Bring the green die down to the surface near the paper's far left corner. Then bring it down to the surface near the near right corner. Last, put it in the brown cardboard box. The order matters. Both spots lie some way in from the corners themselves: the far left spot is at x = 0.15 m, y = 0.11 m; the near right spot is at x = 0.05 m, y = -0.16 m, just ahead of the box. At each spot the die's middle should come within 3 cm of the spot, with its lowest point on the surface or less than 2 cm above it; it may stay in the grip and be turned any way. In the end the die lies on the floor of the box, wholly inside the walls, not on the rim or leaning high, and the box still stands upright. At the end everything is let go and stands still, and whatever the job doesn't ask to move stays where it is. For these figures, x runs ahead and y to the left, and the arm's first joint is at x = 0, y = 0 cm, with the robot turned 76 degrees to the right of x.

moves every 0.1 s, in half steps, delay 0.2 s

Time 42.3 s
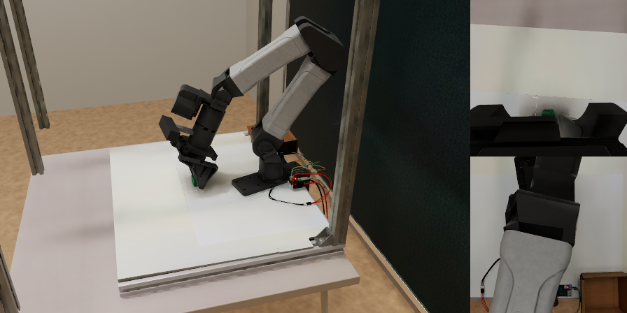C531 R474666500458589485467501594048

R498500500500498500470
R500500500500498500488
R500500500500498500488
R500500500500498500488
R503482492
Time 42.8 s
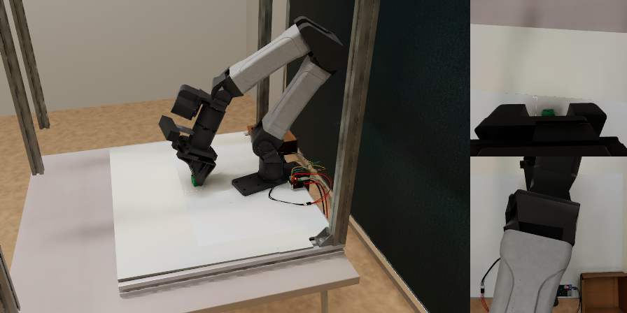C531 R474666499458589484467501594022

R507466486500494500490
R515452467500492502490
R508440452499492508490
R503438440497496514490
R507446436497502512490
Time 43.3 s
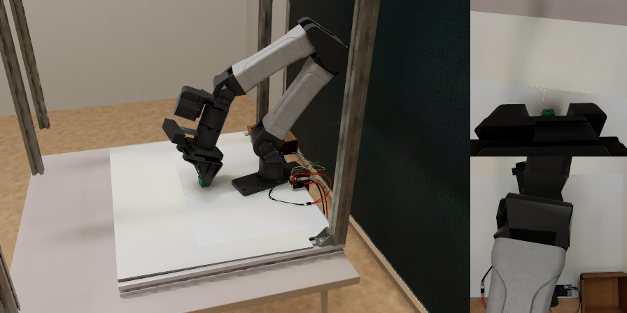C531 R481662494464591482458502591022

R515458435497504510490
R517466433495508508490
R517474433495510508490
R517478433495510508490
R505478454495514508490
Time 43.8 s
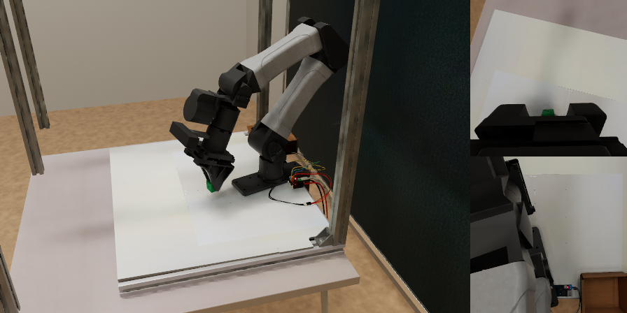C531 R487659481465591479450500587022

R501486460493514508490
R497490458493512508490
R501494456493508508490
R503496466496508506490
R498500474494508506490
